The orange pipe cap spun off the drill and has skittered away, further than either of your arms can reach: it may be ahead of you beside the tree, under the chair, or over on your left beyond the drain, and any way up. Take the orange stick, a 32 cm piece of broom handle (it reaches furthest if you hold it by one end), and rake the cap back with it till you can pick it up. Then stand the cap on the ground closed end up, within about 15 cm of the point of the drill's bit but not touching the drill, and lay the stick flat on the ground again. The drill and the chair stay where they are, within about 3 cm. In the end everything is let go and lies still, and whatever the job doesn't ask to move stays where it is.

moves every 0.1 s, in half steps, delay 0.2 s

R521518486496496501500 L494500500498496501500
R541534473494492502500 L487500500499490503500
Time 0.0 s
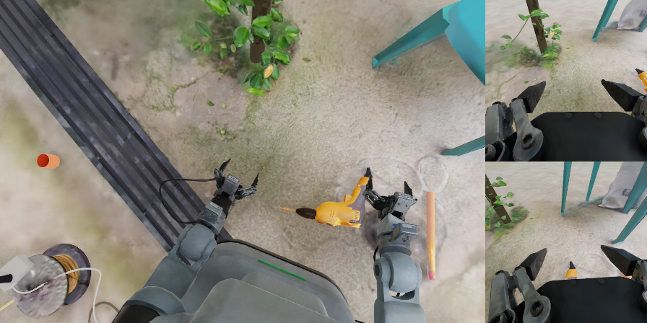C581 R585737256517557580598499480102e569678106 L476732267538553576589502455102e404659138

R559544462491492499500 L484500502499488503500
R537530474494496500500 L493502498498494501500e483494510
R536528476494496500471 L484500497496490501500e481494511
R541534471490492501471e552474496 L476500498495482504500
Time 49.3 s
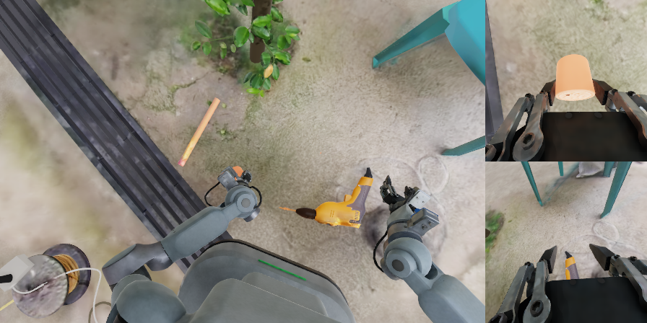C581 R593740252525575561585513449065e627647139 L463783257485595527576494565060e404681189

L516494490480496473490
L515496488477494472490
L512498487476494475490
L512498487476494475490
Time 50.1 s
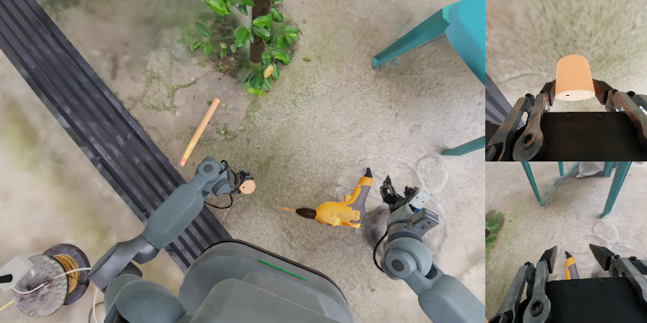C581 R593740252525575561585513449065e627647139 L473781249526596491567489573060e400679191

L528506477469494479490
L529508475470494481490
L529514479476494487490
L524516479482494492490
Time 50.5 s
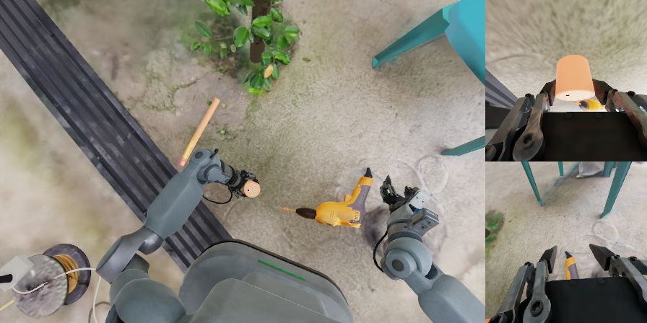C581 R593740252525575561585513449065e627647139 L480781244543585471562495578060e404682195

L520514480485496493490
L517512481488498496490e510504517
L513514489495500498490e505502513
L506516492
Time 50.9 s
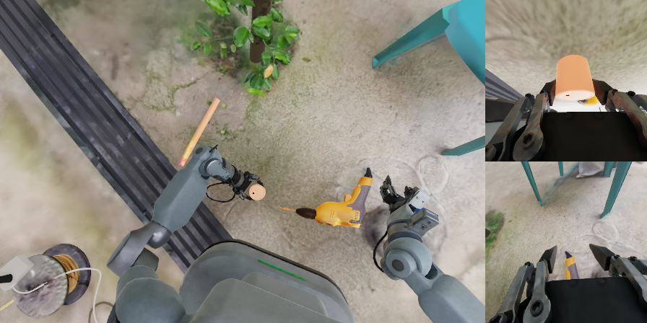C581 R593740252525575561585513449065e627647139 L485783240549579463559501580060e409684197

L504516492
L506516494
L506516494
L504514494
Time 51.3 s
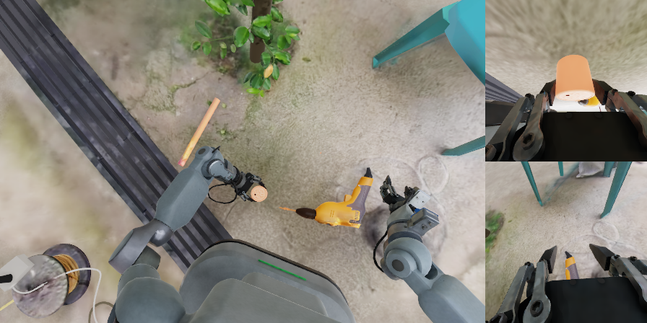C581 R593740252525575561585513449065e627647139 L485785240549579463560501580060e409684199

L504508494
L503502497
hold
hold
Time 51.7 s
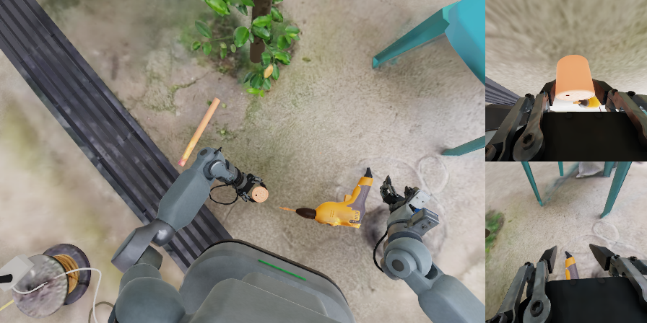C581 R593740252525575561585513449065e627647139 L486787239549579463560501580060e411685199

L502502499498500501527
L502502499498500501527
L501500497500500500524
L499500496500500500508
hold
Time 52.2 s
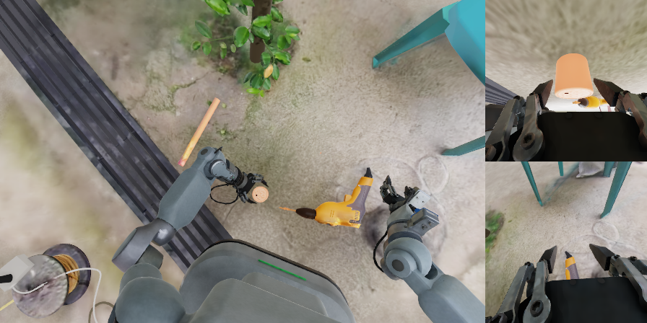C581 R593740252525575561585513449065e627647139 L486787239549579463560501580082e411685199

hold
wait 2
L495486504
L490470508
L482438515
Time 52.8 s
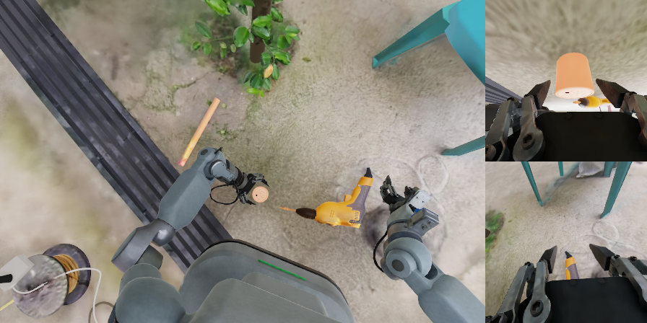C581 R593740252525575561585513449065e627647139 L486787239549579462560501580086e410685199

L478416521
L475406526
L477404525
L476404523502500499506
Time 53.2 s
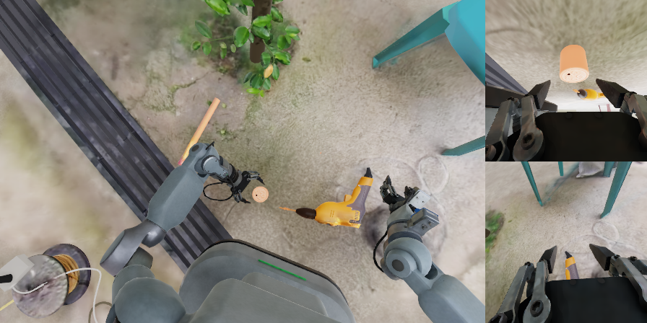C581 R593740252525575561585513449065e627647139 L482774241549579462559502580086e404681198

L476404523502500499506
L486444515502502499505
L496482508
hold
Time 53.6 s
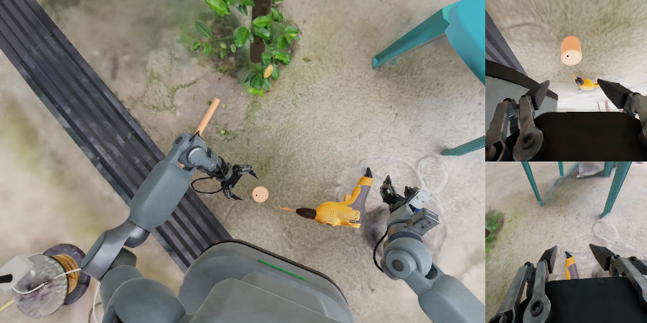C581 R593740252525575561585513449065e627647139 L477756246549579462560502580091e396676199

hold
hold
hold
hold
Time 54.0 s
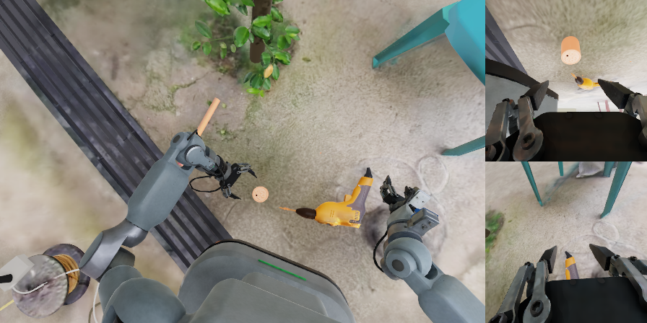C581 R593740252525575561585513449065e627647139 L477755246549579462560502580092e396675199

hold
hold
hold
hold
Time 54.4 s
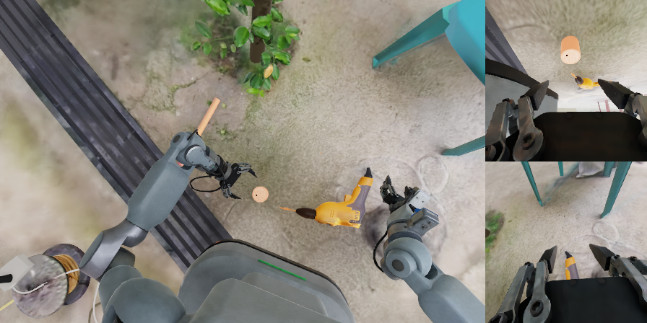C581 R593740252525575561585513449065e627647139 L477755246549579462560502580092e396675199

hold
hold
hold
hold
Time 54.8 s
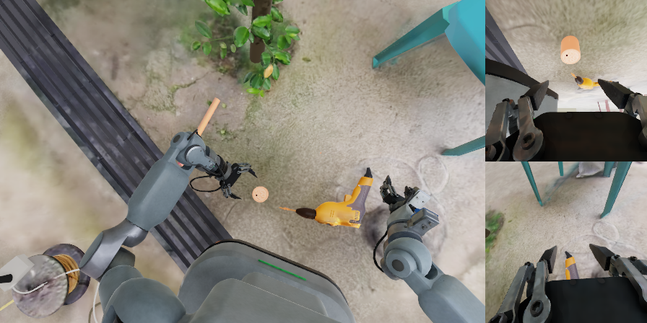C581 R593740252525575561585513449065e627647139 L477755246549579462560502580092e396675199

done
